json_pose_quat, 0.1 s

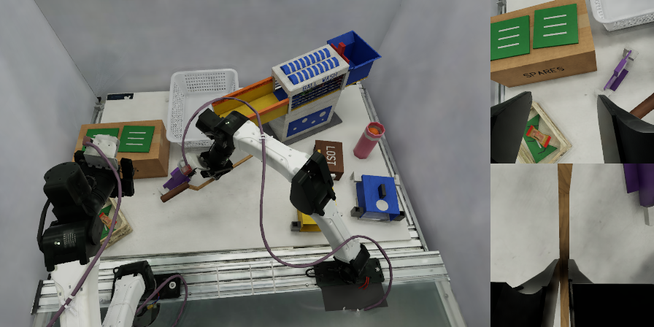R 301 84 116, -21 47 -86, 87 49 6, 9. L 237 310 307, 92 -8 -38, -16 -97 -19, 65. Camera -141 10 932, 51 -3 -86, -7 -100 -1
{"right": {"position": [0.301, 0.084, 0.116], "rotation": [0.213, -0.481, -0.836, -0.156], "gripper": 0.009}, "left": {"position": [0.237, 0.310, 0.307], "rotation": [0.035, -0.821, 0.120, -0.558], "gripper": 0.065}}

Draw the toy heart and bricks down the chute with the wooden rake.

{"right": {"position": [0.306, 0.047, 0.170], "rotation": [0.214, -0.547, -0.785, -0.195], "gripper": 0.000}, "left": {"position": [0.253, 0.296, 0.298], "rotation": [0.030, -0.799, 0.212, -0.562]}}
